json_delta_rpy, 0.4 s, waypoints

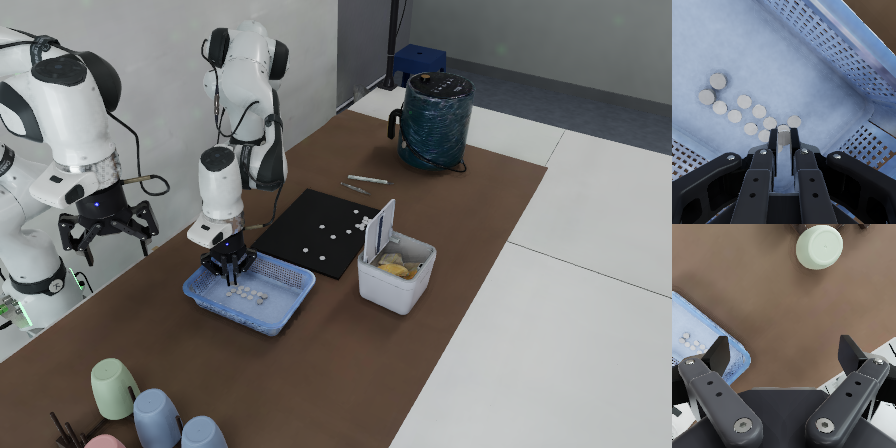R 430 -444 321, 0 0 -100, -66 -75 0, 88. L 424 -181 50, -2 -1 -100, -72 -69 2, 13. Camera 1109 -836 943, -40 68 -62, 85 52 1

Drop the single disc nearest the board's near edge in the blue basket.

{"right": {"position": {"x": -0.1, "y": 0.1, "z": 0.0}}, "left": {"position": {"x": 8.2, "y": -6.3, "z": 3.1}, "rotation": {"roll": 0.6, "pitch": -1.3, "yaw": 0.1}, "grip": 0.00}}
